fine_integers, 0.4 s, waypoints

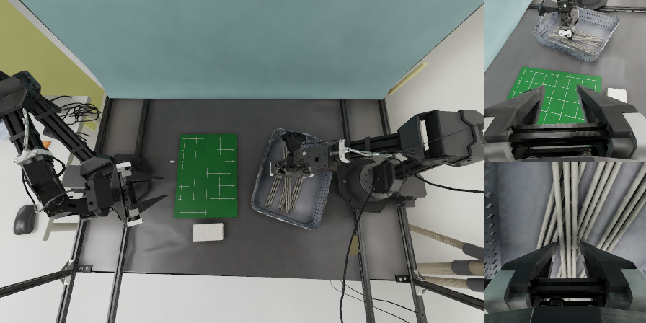R 35 -176 21, 0 -2 -100, 0 -100 2, 31. L -63 213 265, 31 -83 -47, -95 -29 -12, 40. Camera -141 -5 809, 27 1 -96, 2 -100 0
3505,-17636,2106,31196,-28,-29,3147,-6328,21279,26546,18064,-14460,12028,4045

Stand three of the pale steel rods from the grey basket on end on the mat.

3506,-17568,1994,31224,-26,-23,2926,-6335,21274,26565,18060,-14456,12024,3948
